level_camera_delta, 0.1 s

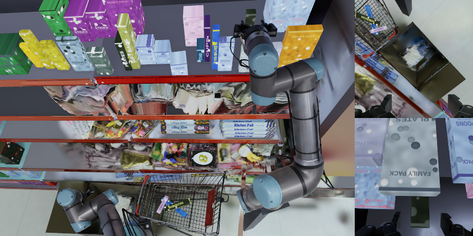R 203 667 770, 7 37 93, -100 0 8, 64. L -651 1401 338, -18 96 20, -74 0 -67, 87. Camera 1556, -9 86 50, 100 10 0

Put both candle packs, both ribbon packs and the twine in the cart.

R502506523497500500501 L500500500500500500501
